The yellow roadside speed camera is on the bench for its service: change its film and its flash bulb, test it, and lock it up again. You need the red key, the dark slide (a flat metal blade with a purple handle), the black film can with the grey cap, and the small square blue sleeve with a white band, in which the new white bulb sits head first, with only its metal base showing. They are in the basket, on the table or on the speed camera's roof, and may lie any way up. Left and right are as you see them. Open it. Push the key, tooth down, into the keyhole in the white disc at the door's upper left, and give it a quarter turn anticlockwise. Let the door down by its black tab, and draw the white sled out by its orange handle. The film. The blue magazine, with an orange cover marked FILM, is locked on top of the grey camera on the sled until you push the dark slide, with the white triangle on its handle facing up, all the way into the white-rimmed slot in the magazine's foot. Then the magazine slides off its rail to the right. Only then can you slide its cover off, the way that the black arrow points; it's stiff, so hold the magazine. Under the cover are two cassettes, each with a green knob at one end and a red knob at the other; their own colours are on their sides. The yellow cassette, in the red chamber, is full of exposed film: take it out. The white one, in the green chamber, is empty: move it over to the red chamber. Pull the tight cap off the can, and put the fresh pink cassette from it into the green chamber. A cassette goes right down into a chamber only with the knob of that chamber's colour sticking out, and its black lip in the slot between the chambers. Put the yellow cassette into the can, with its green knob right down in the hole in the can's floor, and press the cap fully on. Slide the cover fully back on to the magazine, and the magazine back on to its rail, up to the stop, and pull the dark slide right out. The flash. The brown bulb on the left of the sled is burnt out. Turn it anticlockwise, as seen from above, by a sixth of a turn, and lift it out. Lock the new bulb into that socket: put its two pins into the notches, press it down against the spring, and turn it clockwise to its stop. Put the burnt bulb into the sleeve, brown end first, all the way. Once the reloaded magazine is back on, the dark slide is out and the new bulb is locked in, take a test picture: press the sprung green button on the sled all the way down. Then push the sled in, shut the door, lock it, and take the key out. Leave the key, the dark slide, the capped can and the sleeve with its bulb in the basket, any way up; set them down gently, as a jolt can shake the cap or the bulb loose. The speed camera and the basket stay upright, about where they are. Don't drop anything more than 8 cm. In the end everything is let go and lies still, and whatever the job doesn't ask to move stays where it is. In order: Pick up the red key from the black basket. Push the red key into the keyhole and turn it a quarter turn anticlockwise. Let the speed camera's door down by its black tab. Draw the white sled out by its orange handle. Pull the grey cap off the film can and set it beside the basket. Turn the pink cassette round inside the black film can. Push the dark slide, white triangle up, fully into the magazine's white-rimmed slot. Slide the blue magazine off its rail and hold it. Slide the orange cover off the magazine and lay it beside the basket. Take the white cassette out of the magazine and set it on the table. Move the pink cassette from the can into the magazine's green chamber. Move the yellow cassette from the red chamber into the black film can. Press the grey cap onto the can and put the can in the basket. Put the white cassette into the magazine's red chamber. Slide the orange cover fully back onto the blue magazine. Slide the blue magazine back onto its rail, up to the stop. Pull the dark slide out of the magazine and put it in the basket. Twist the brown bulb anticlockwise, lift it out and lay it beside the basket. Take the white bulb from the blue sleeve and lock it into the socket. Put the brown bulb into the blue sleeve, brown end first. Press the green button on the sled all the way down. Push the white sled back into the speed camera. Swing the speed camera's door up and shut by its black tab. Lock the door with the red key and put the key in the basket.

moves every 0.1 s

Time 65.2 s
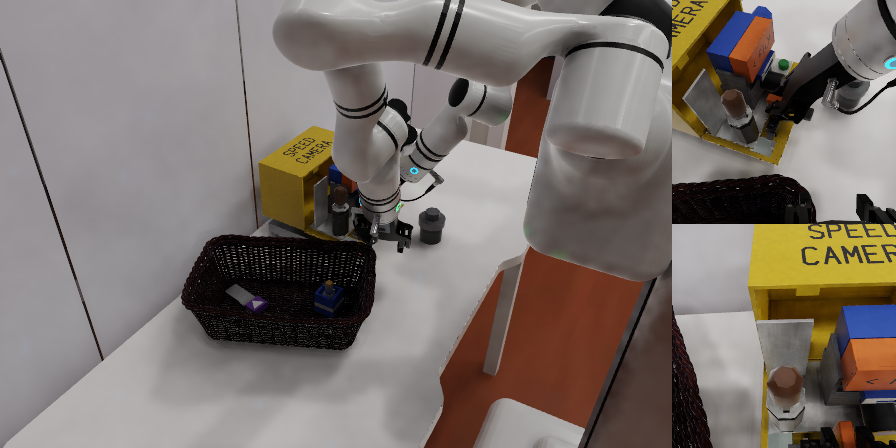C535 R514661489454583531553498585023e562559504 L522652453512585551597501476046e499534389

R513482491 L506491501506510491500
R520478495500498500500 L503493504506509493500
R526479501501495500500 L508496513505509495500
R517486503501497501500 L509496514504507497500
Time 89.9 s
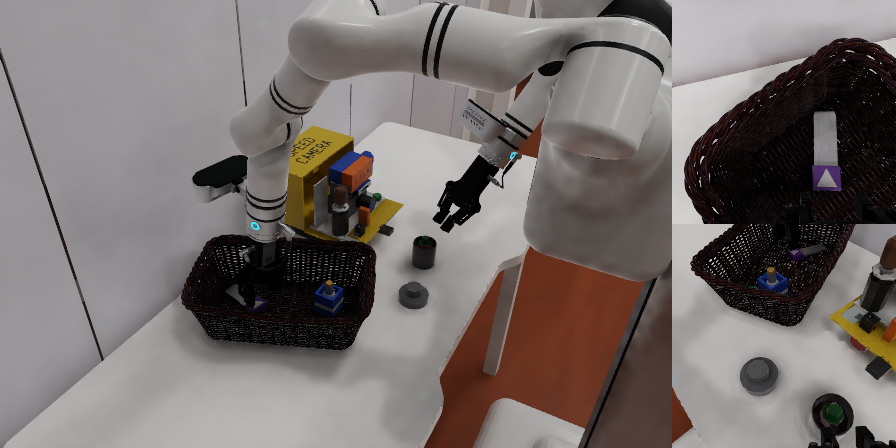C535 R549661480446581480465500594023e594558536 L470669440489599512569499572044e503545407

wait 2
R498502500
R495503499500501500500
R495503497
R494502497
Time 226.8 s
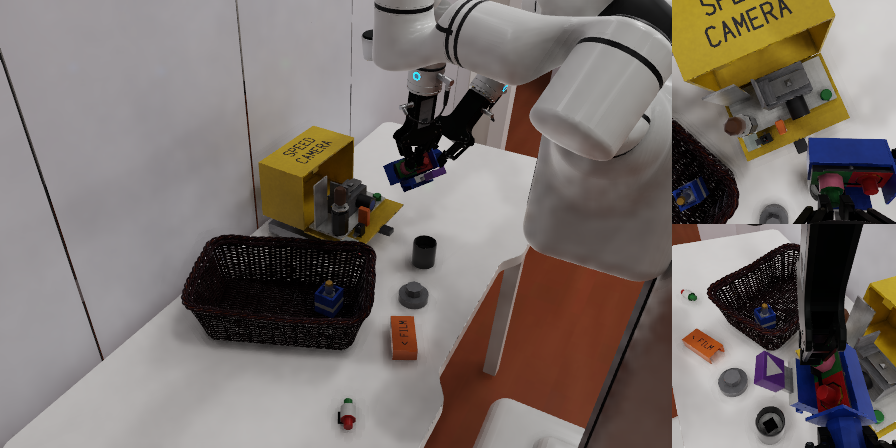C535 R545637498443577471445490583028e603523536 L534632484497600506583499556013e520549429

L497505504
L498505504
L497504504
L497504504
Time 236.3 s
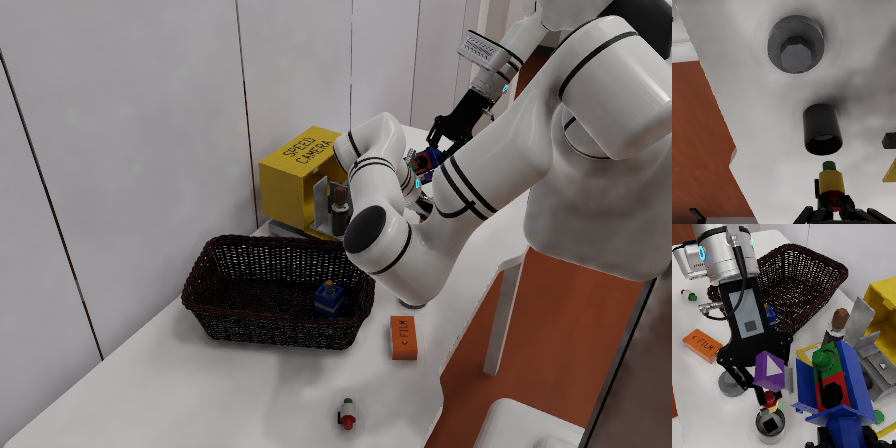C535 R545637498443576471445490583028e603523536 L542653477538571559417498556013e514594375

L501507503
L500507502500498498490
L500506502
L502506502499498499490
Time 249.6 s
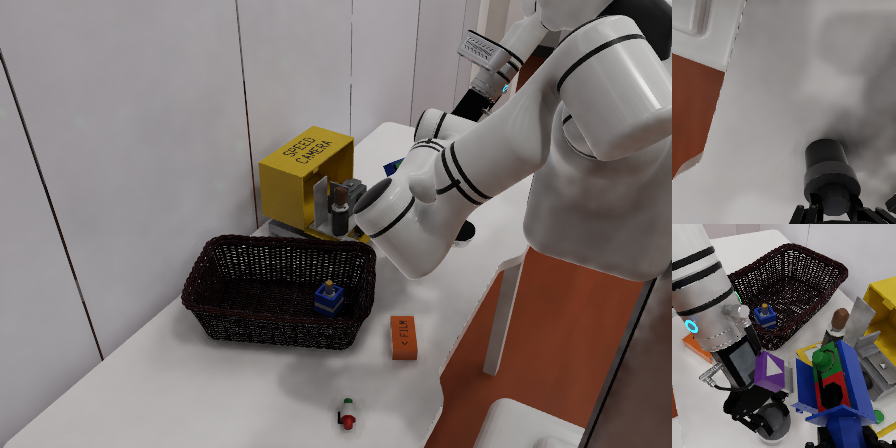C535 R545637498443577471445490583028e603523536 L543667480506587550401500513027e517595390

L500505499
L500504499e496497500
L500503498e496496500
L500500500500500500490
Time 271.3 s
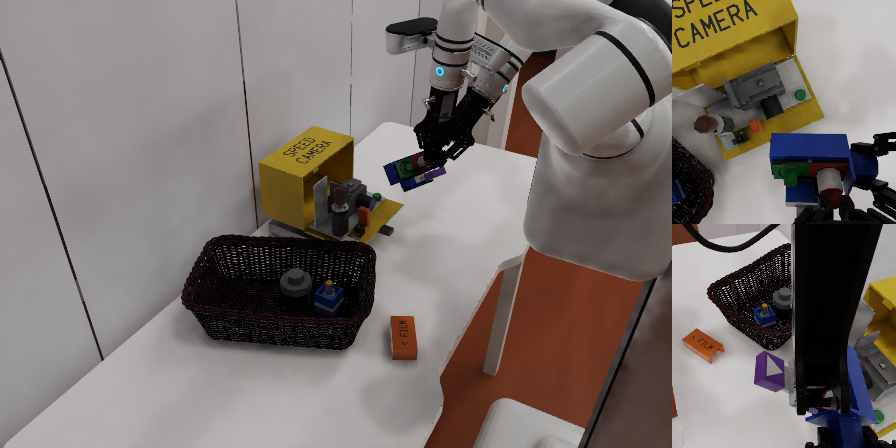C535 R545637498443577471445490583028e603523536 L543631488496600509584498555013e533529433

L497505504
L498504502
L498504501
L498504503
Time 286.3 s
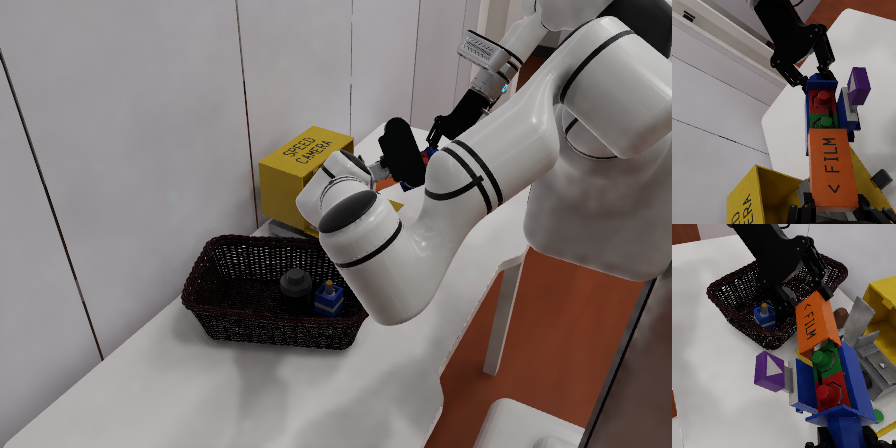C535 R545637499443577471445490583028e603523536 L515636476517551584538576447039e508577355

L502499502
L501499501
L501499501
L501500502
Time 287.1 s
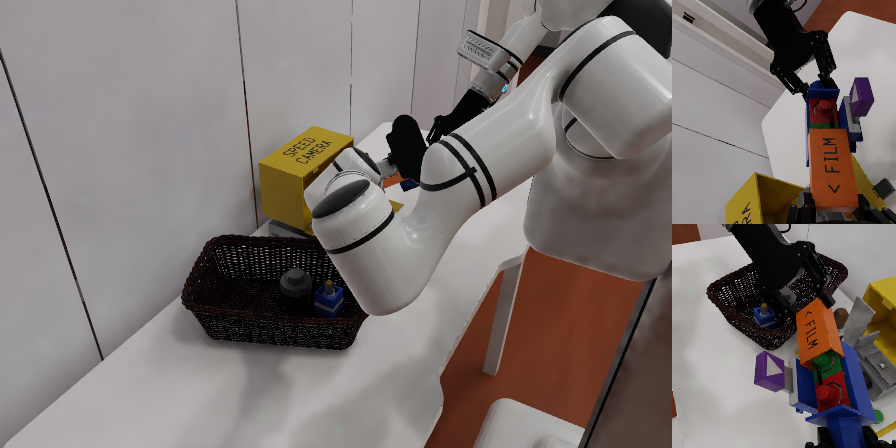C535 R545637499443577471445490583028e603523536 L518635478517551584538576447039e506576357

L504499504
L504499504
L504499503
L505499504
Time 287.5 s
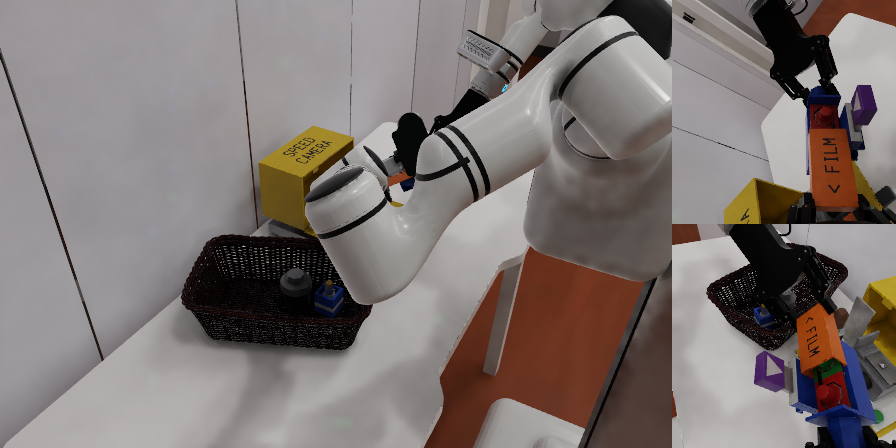C535 R545637499443577471445490583028e603523536 L520635479516551584539575447039e505574359

L504499504
L504499504
L504499503
L504499503
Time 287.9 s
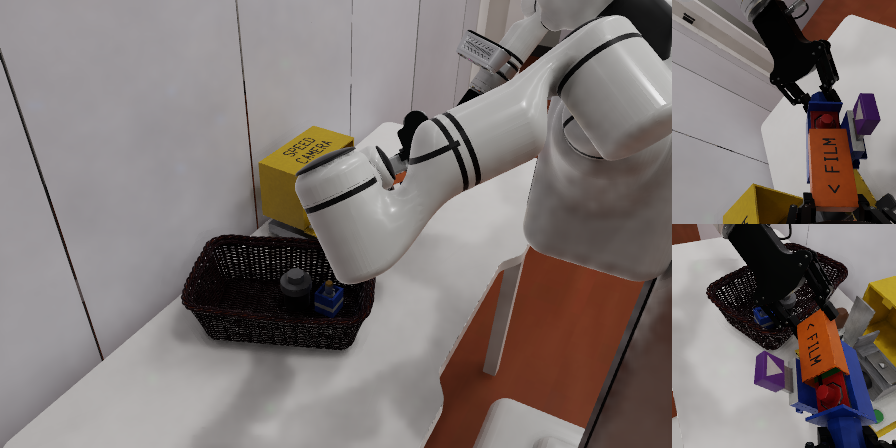C535 R545637499443577471445490583028e603523536 L522635481516551584539575447039e502571362

L505499504
L506499504
L506499504
L507499504
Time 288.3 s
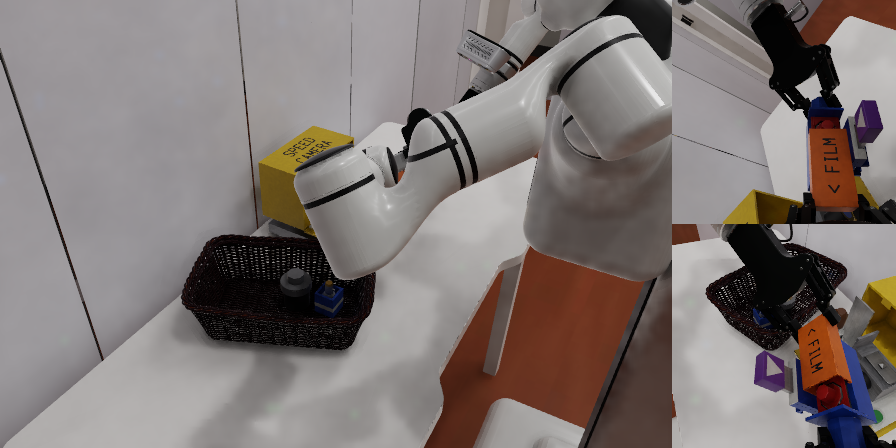C535 R545637499442577471445490583028e603523536 L524635482517551584538576447039e502572363

L508500504e512523494
L507501504
L507501504
L507500503
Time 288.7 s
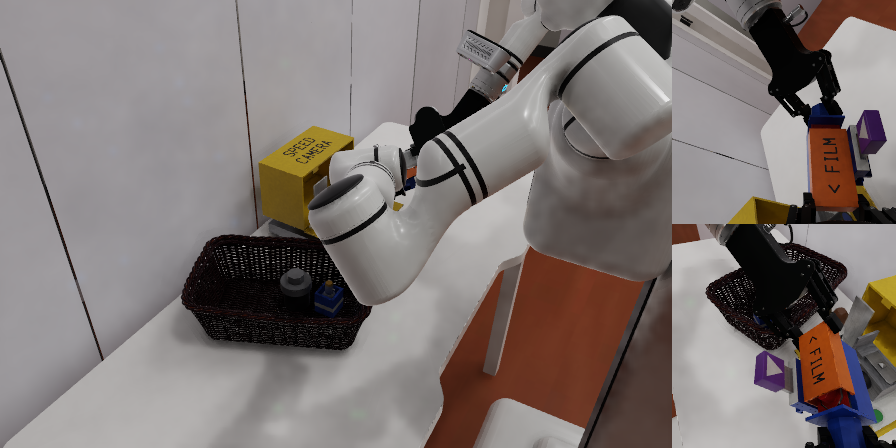C535 R545637499443577471445490583028e603523536 L526635483516551584537576447039e505578362

L507500503
L506500504
L506500504
L506500504
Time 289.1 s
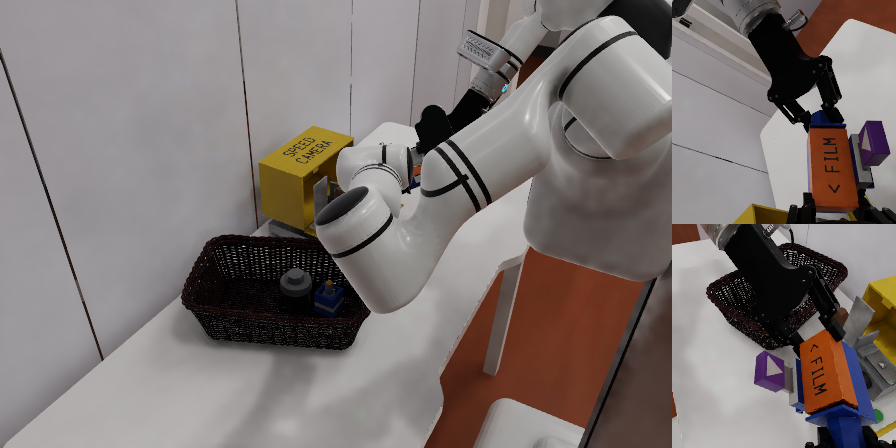C535 R545637499443577471445490583028e603523536 L529635485516551584537576447039e507582363

L504500502
L502500500
hold
hold
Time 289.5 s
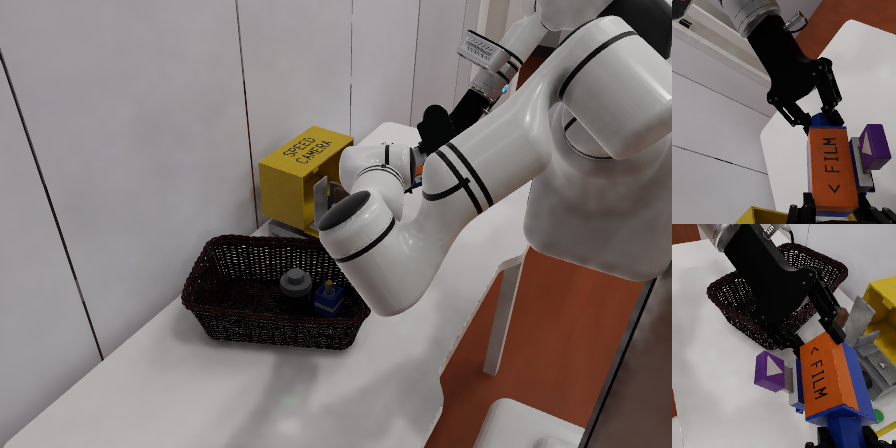C535 R545638499443577471445490583028e603523536 L529635485516551584537576447039e508583363

hold
L501500500500500500518
L501500501500500500518
L501500501500500500516
hold
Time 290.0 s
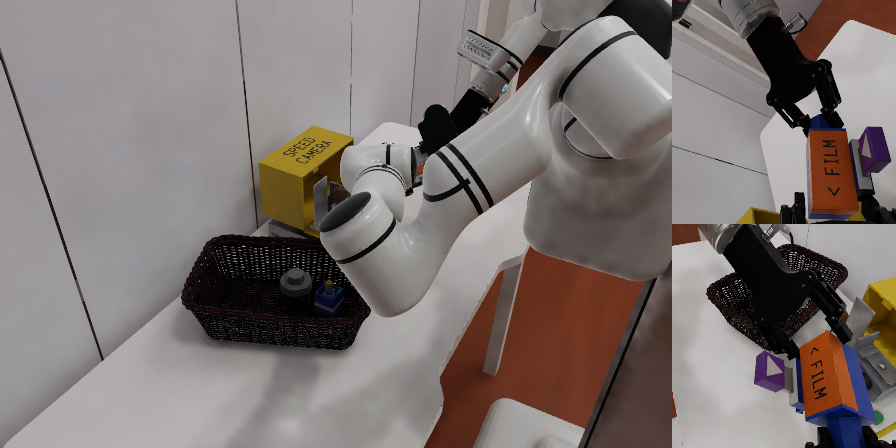C535 R545637498442576471445490583028e603523536 L530635485516551584537576447055e508582363

hold
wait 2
R499502506505497505490 L495494488
R496504511510494509490 L491488477
R497507515510494509490 L481488474500497496500
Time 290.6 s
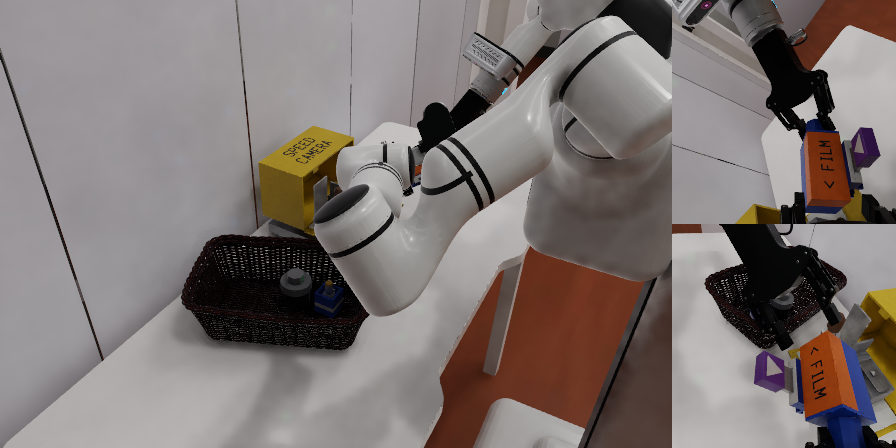C535 R543638501437573474441477578028e603526537 L529632480518550585539575447055e507577359

R496506515510493509490 L476490476499494492500
R496507519511493510490 L474491489499489489500
R495508520510492510490 L479494499499487486500
R493511526509492510490 L486499503499487486500
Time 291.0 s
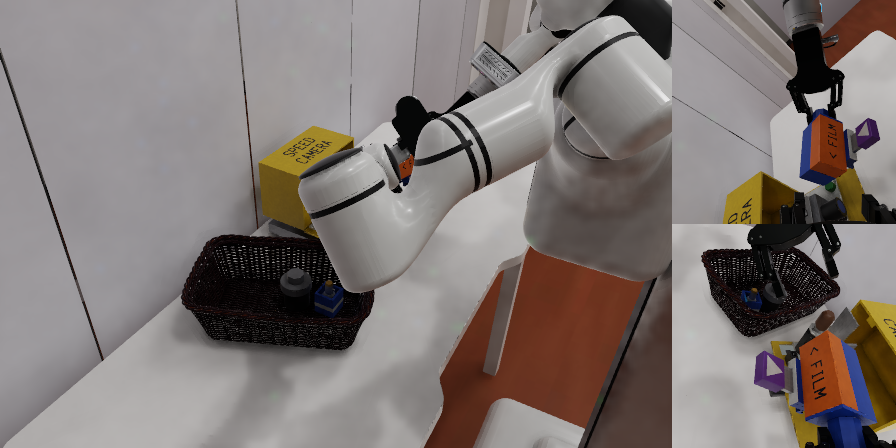C535 R540640509429567477438457566028e604533539 L521629476514549586559566453055e505569355

R491512530509490511490 L488500503499486487500
R488512530508491510490 L491500503499487490500
R485512528508491508490 L495507501498488492500e527542491
R488509520505493506490 L499506501498491493500
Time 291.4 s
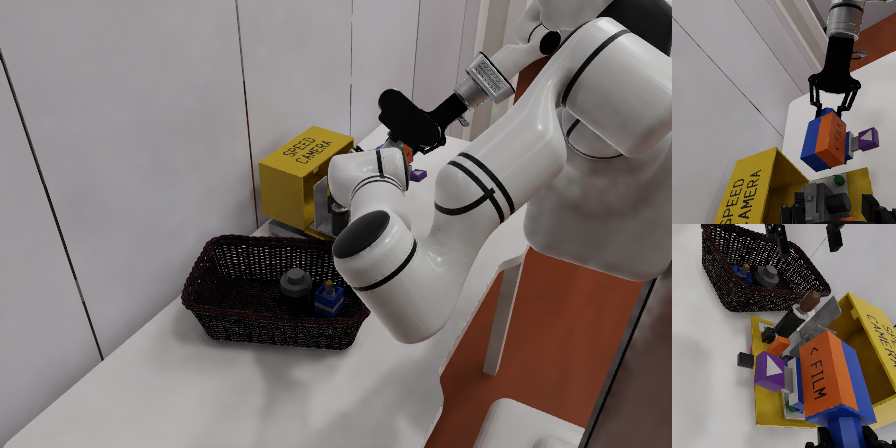C535 R533644522423559475438441552028e603542540 L517629478505548587577554465055e512582352

R486508519506494506490 L499503503499491493489
R481509521507493507490 L498503503498489492489
R481508520506494507490 L499503503498490493493
R482506506504495505490 L500504504497489493500
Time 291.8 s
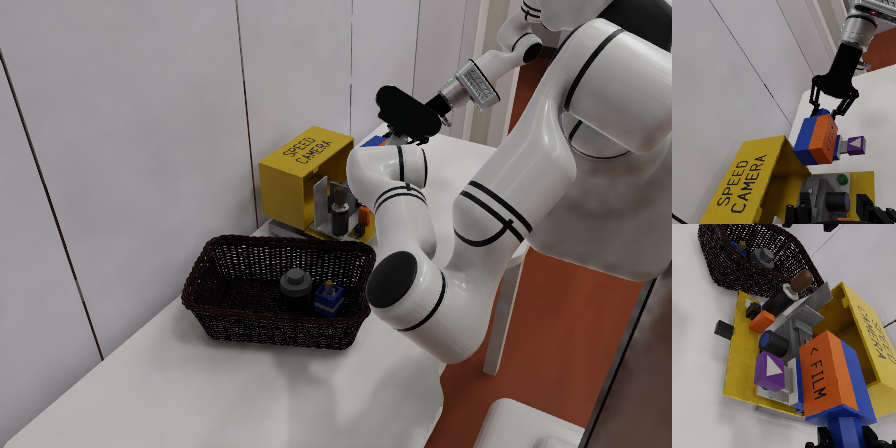C535 R526646529420554473440431541028e600550540 L516630479497551586587544477046e520593354

R481506498504496504490 L500504506496486491500
R486503498502498503490 L502504508495485490500
R495502500 L503505508494485490500
R500501502 L504505508494485491500
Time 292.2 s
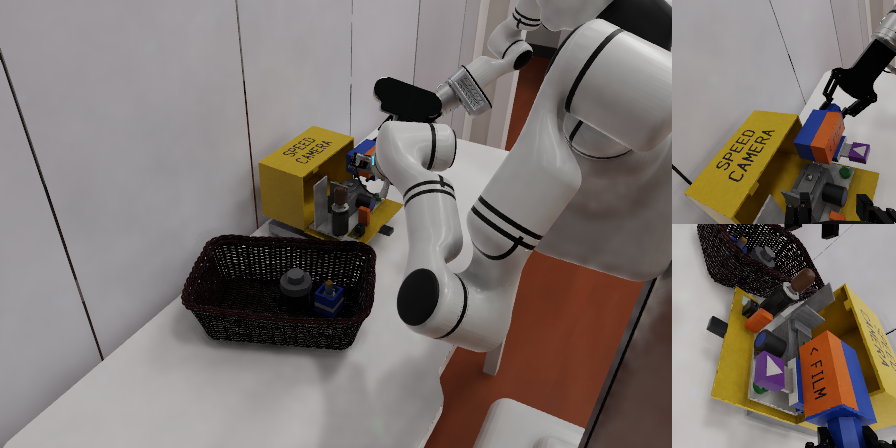C535 R522647528419552472441428538028e598553539 L516633481487559580596529495046e529603365

R501500502 L505503509494485491500
R501500502 L506503509494485491500
L507502510494485491500e497500540
L507502509494485491500e491495539
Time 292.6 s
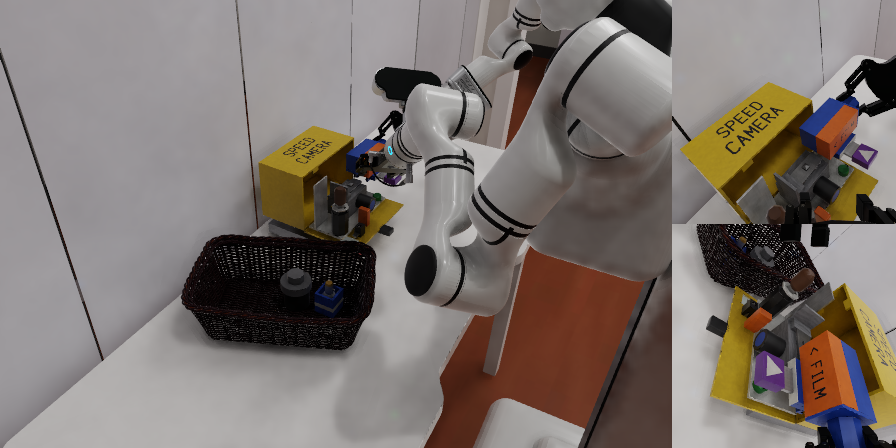C535 R522647529419552472441428538028e599553539 L518635484479568570598514516046e532607382

L504502508494486493500
L506503508494485492500
L507503508494485491500e500491539
L509501508495485492500e496486538
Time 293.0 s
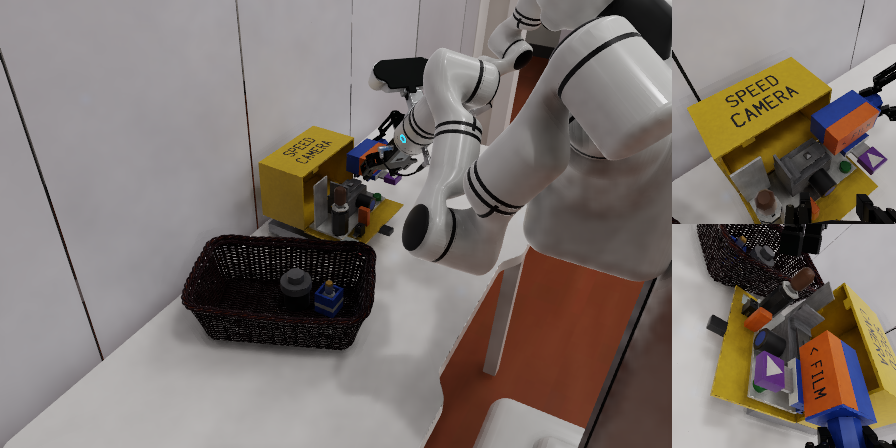C535 R522647529419552472441428538028e599553539 L520637486474576559593504536046e533605396

L506500507495485494500
L507501508494484493500
L507500507494485493500e489473536
L508499507494486494500
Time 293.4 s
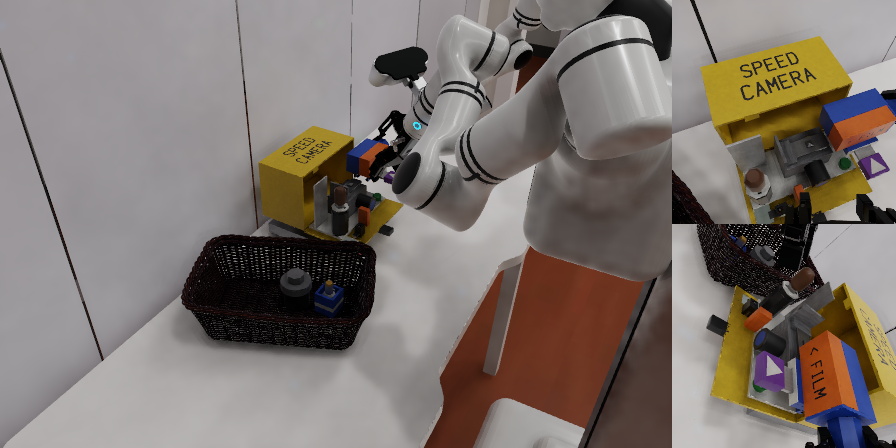C535 R522647529419552472441428538028e599553539 L523638489470585544580497560046e530595411

L505499506493485495500
L508499506494486495500e499471530
L508498506495488496500
L503498504496490498500
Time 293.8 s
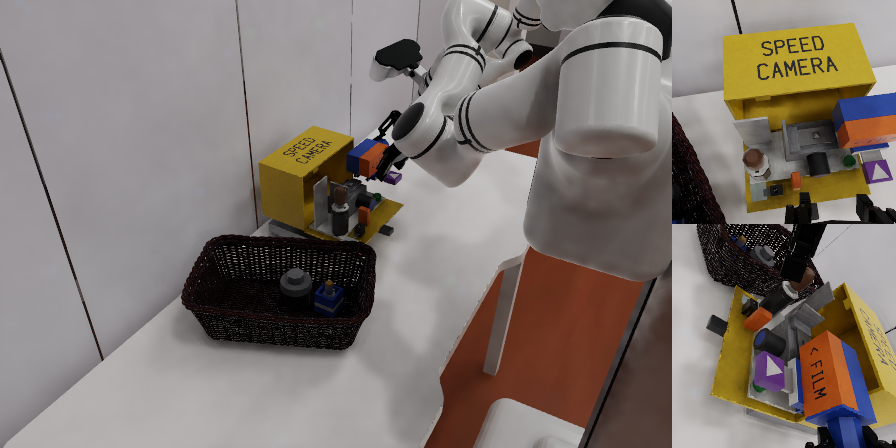C535 R522647529419552472441428538028e599553539 L525638490469590530565497576046e530585423

L505499503495490497500
L506499503494489496500e504474520
L506498504495491497500e503474518
L502496504498496499500
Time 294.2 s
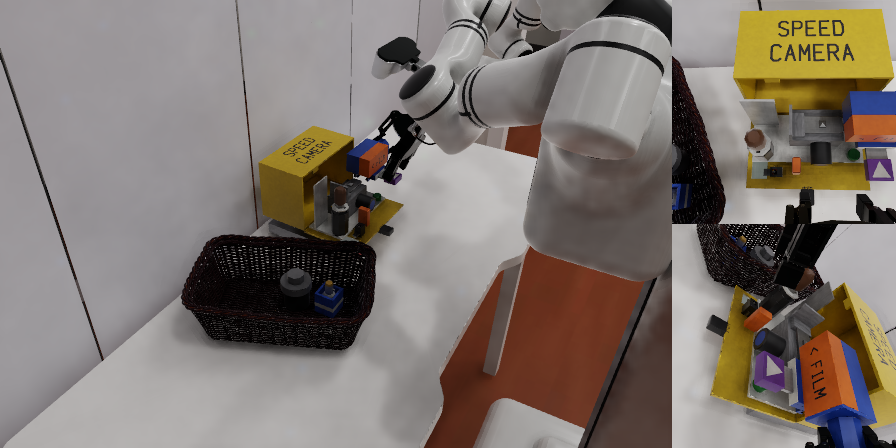C535 R522647529419552472441428538028e599553539 L527639491470594519554500584046e532578429

L499497503
L498498501
hold
hold
R499499498501501499490
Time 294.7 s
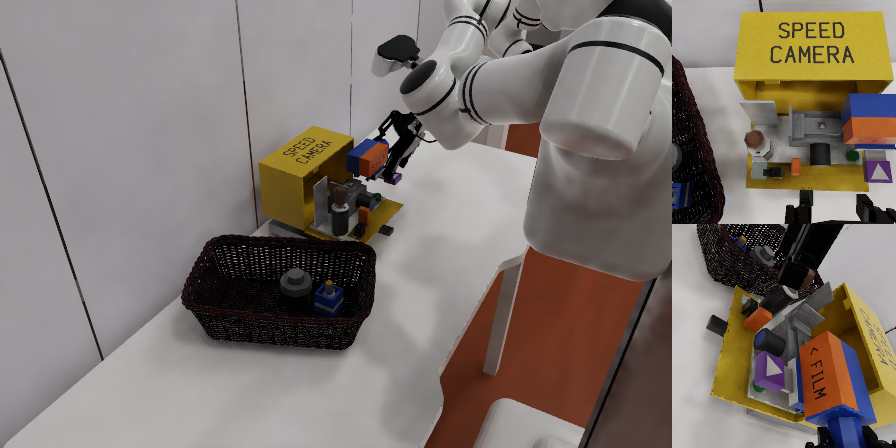C535 R522647529419552473441429538028e599553539 L527638491470594519553500585046e532576430

R499497496
R497496495
R496498497
R496499496
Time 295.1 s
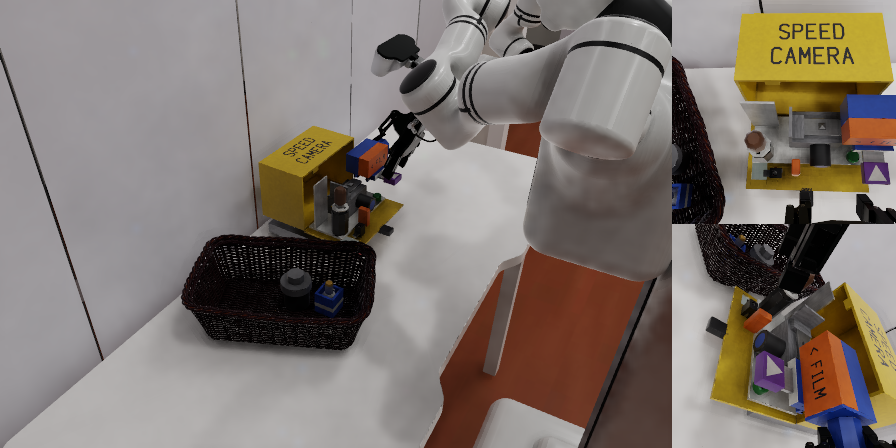C535 R522647528419553474441429538028e599551539 L527638491470594519553500585046e532576430

R496499494
R496499494
R497500495
R497500496
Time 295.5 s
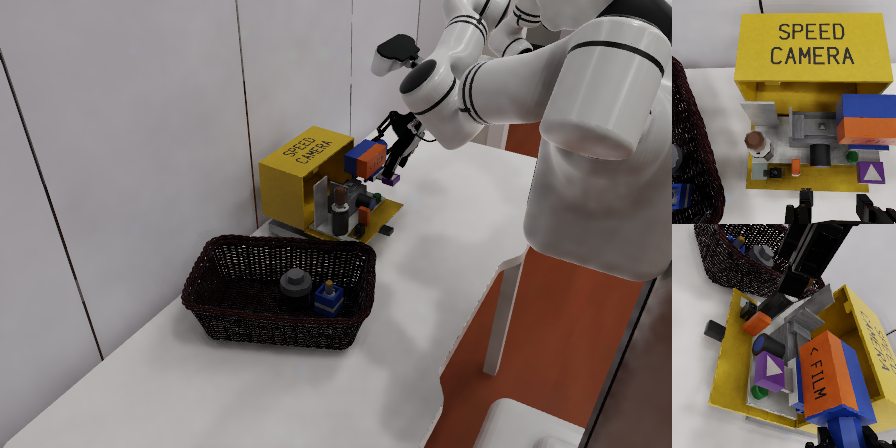C535 R521647527419553474441429538028e598551539 L527638491470594519553500585046e532576430

R497500495
R496499495
R496499494
R496500494
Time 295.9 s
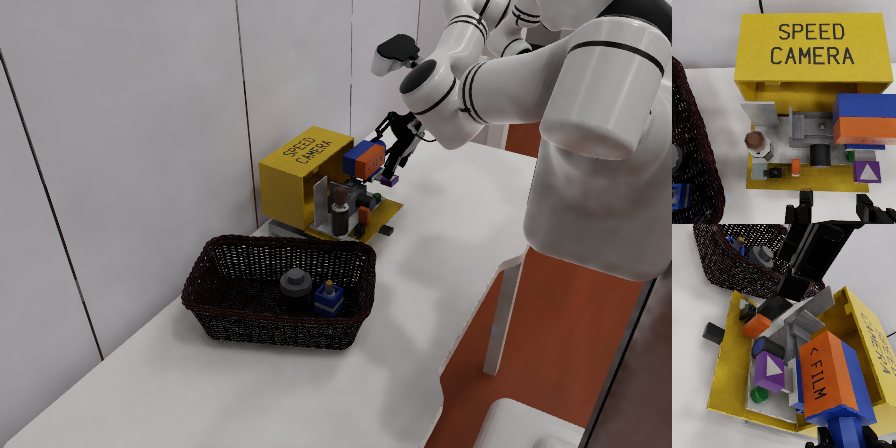C535 R520647526419553474441429538028e598551539 L527638491470594519553500585046e532576430

R496500493
R496500492
R495500492
R495500492
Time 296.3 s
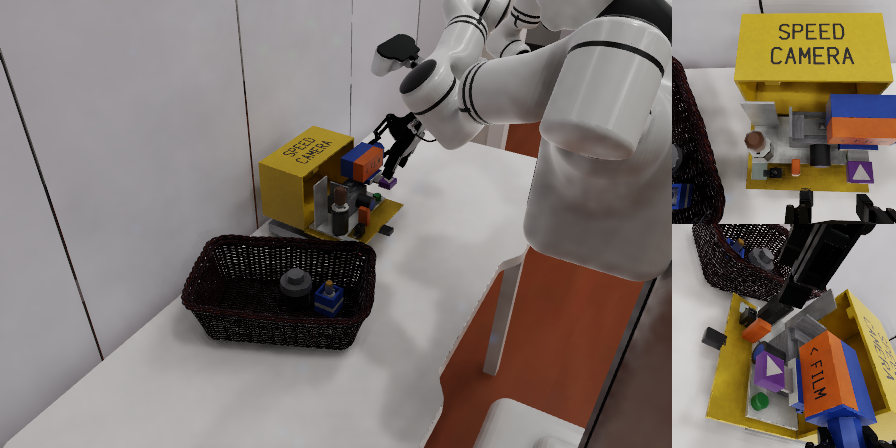C535 R519647524419553474441429538028e597551538 L527638491470594519553500585046e532576430

R495499492
R495499491
R495500492
R495500491
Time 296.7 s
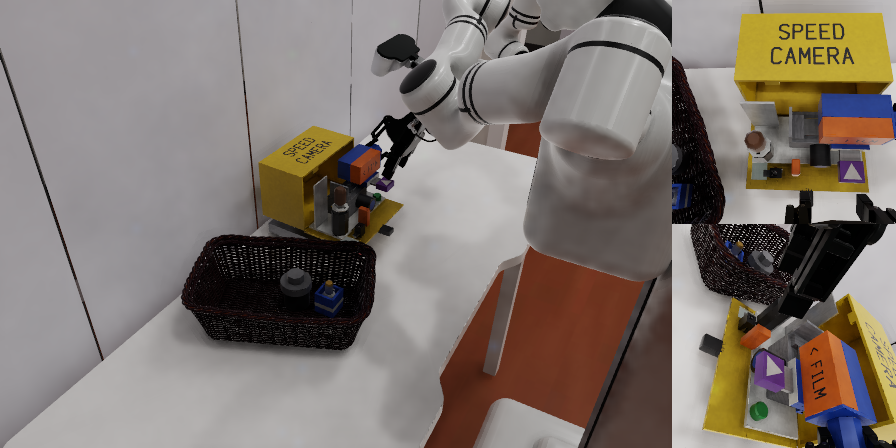C535 R518647522419553474441429538028e596551538 L527638491470594519553500585046e532576430

R495500491
R495499492
R495499492
R495500491
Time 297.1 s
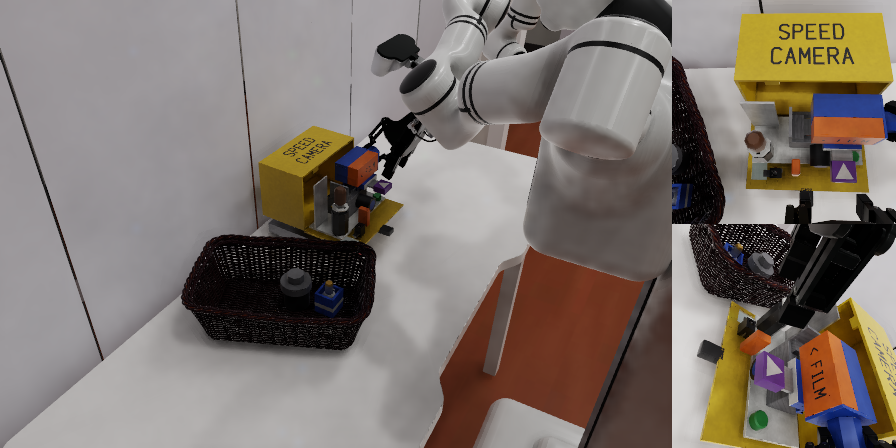C535 R516647520419553474441429538028e596551538 L527638491470594519553500585046e532576430

R495500491
R495500491
R495499491
R495500492
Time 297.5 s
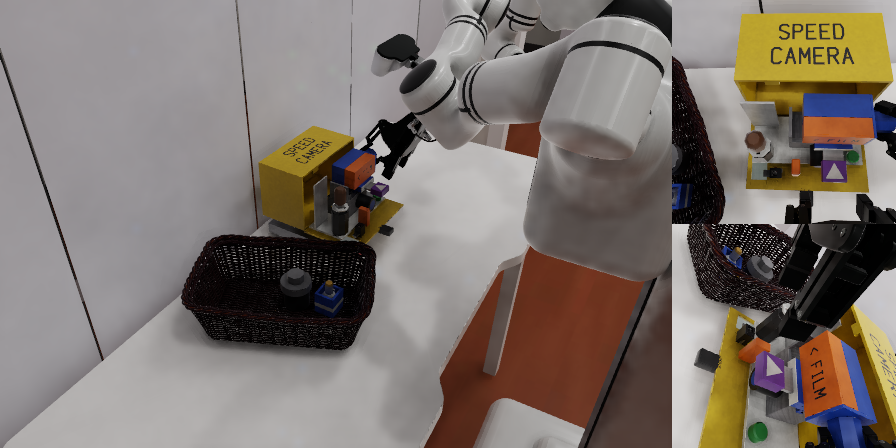C535 R515647517419553474441429538028e595551538 L527638491470594519553500585046e532576430

R495500492
R495500491
R495500492
R497500494
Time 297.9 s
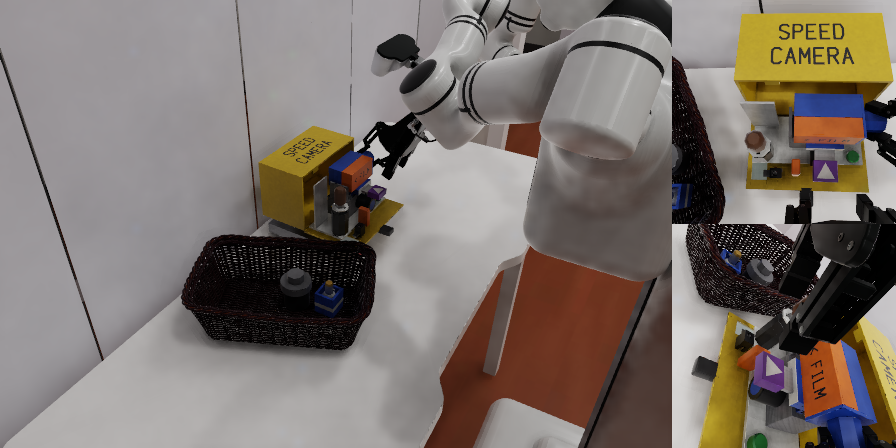C535 R513647515419553474441429538028e594551537 L527638491470594519553500585046e532576430

R498499496
R499499497
R499499497
R499500498
R499500498
R499500498
R499500498
R499500498
R499500498 L498506501
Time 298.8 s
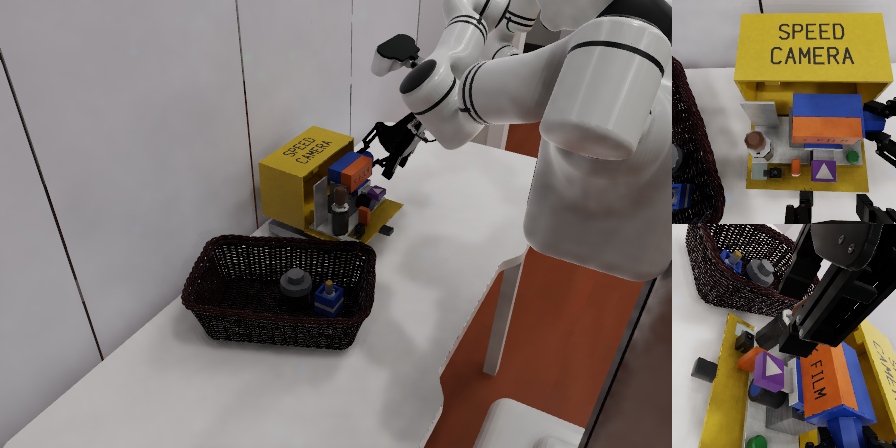C535 R513647515419553474441429538028e594551537 L527638491470594519553500585046e532576430

R499500498 L497510502
R499500498 L496512502
R499500498 L497510502e491494498
R499500498 L498508501e489490499
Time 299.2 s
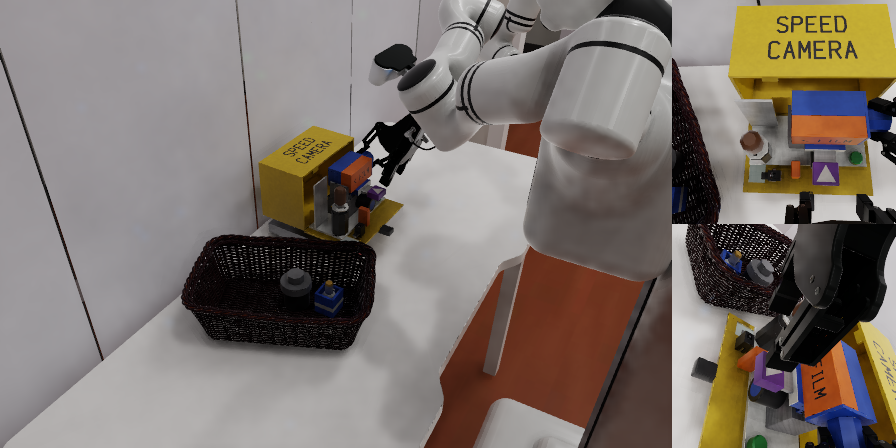C535 R513647515419553474441429538028e594551537 L526642492470594519554500584046e531576430

R499500498 L497505502
R499500498 L496506502
R499500498 L497507501
L498506500e492492499
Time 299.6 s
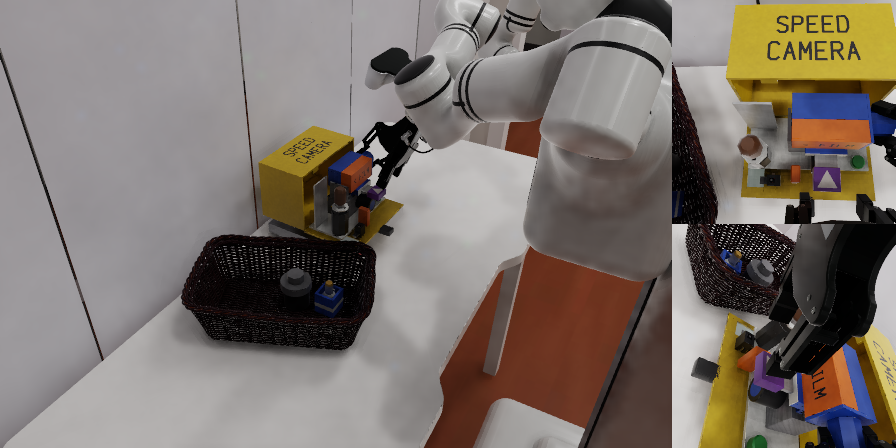C535 R513647515419553474441429538028e594551537 L525645493470594519553500585046e530575429

R499500498 L500503500e492491500
R499500498 L498499502
R499500498
R499500498
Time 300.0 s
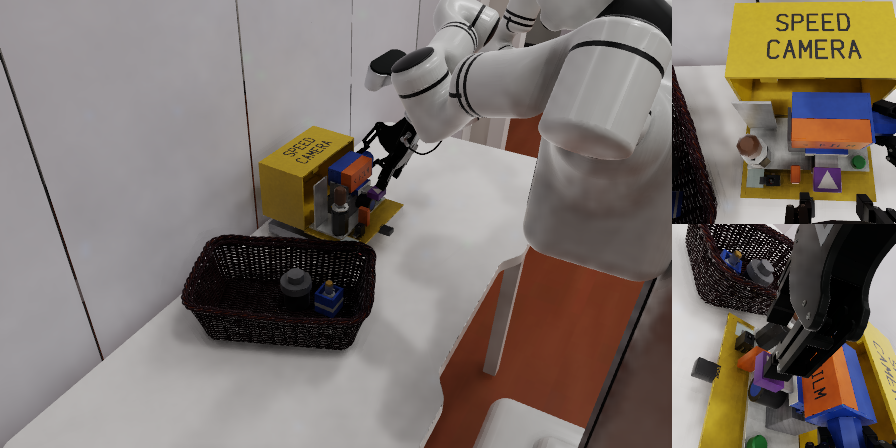C535 R513647515419553474441429538028e594551537 L524645493470594519553500585046e528573430

R499500498
R499500498
R499500498
R499500498
R499500498 L499502501
R499500498 L498504502501501500500
R499500498 L498505502
R499500498 L497505502e494493500
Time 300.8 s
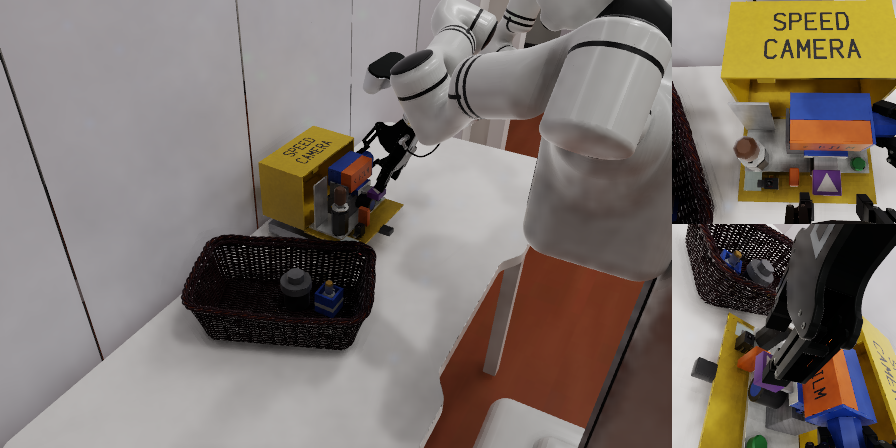C535 R513647515419553474441429538028e594551537 L524647494470593520554499584046e528573429

R499500498 L496506502e494490501
R499500498 L496503504
R499500498 L497503503
R499500498 L498505502500500499500
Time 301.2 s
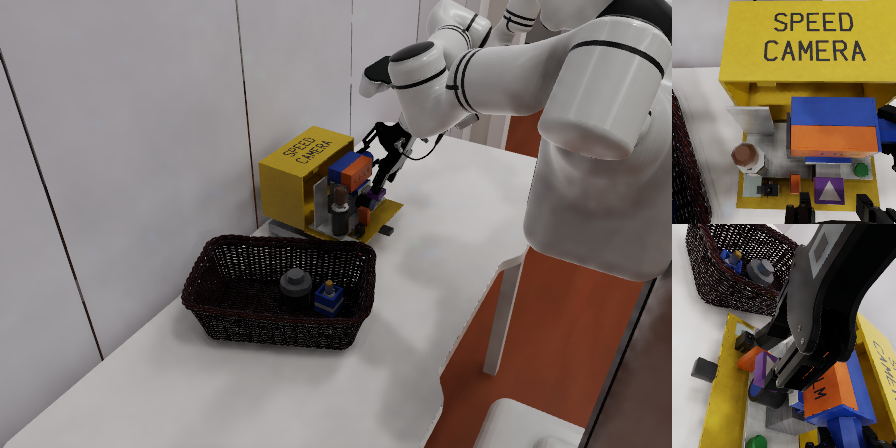C535 R513647515419553474441429538028e594551537 L522648495470593520554499584046e527570430

R499500498 L498505502e496494500
R499500498 L498506502e496493500
R499500498 L497503504
R499500498 L497504502
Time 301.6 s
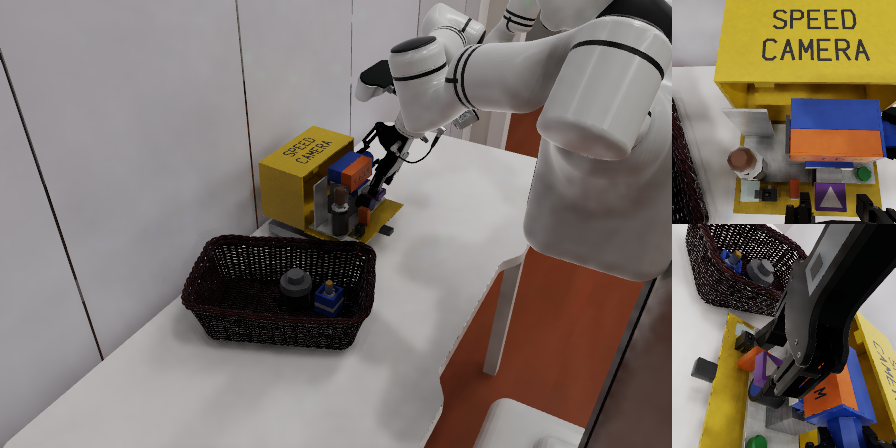C535 R513647515419553474441429538028e594551537 L521650496471594520554499584046e527569430

R499500498 L498505502
R499500498 L498507502
R499500498 L499506501e498494501
R499500498 L499505501e497493501
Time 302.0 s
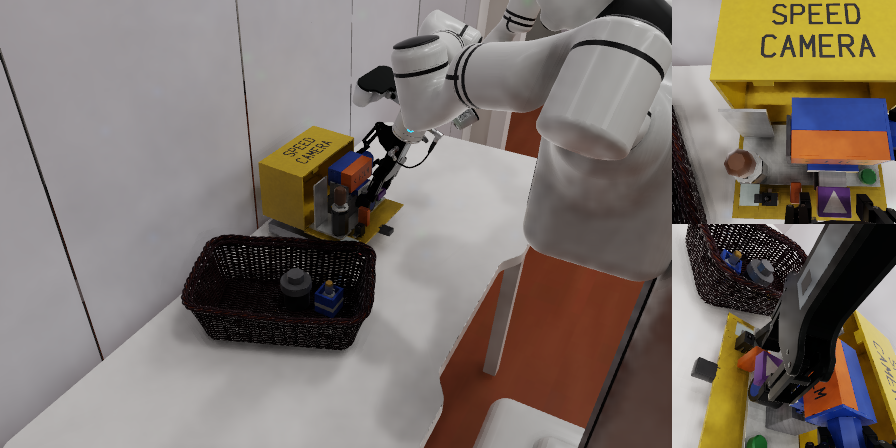C535 R513647515419553474441429538028e594551537 L520653496471594519554499584046e527569430

R499500498 L498503503
R499500498 L498502501501501500460
R499500498 L501501500500501500460
R499500498 L500501500500500500468
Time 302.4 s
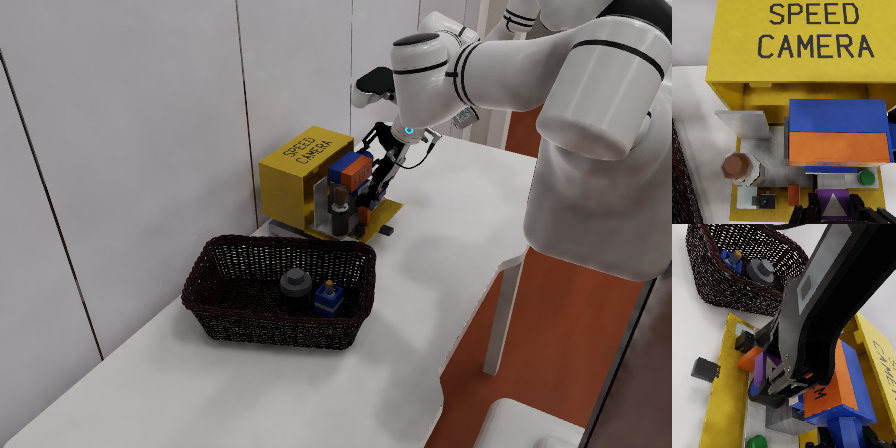C535 R513647515419553474441429538028e594551537 L520654496472594520554498584030e526568430

R499500498 L499500500500500500471
R499500498 L499500500500500500471
R499500498 L499500500500500500471
R499500498
R499500498
R499500498
R499500498 L500500500
R499500498
R499500498
R499500498
R499500498 L505500497
R499500498 L509500494
